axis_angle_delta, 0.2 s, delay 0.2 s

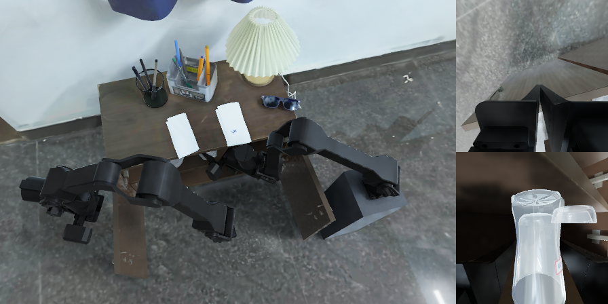R 300 199 -107, 72 63 -28, -66 75 0, 55. L 131 557 6, 1 4 -100, 91 -41 -1, 0. Camera -165 266 900, 39 -11 -91, -26 -97 1

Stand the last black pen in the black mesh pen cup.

right position: 0.1 0.1 -0.6; rotation: -0.52 -0.77 -0.37 0.2; gripper: 1.6
left position: 0.0 0.0 0.0
